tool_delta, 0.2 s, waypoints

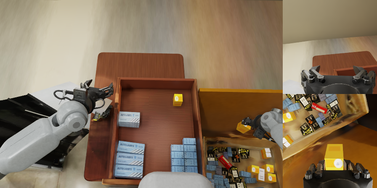R 588 1248 433, 7 96 28, -86 -8 50, 47. L -167 858 491, 16 57 81, 98 -2 -18, 89. Camera 1249, 0 89 45, 100 0 0

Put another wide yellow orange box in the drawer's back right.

R470607434491496492494
